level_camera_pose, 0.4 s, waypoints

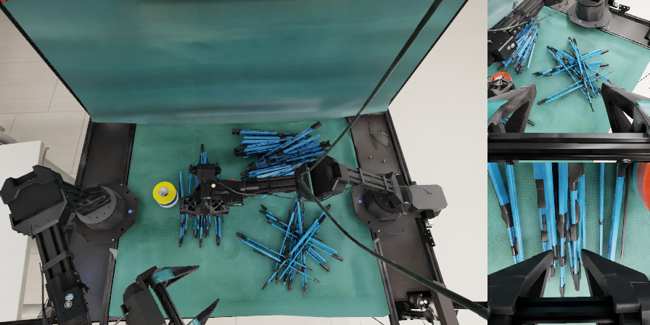R -131 930 259, -15 99 -2, 99 15 4, 26. L -78 615 25, 74 43 51, 58 -1 -82, 70. Camera 980, 0 90 43, 100 0 0
R467733315485599498599515504026 L481654256574543551558499418070

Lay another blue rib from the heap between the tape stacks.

R466736316484599498599516503000 L481654256574544551558499418070
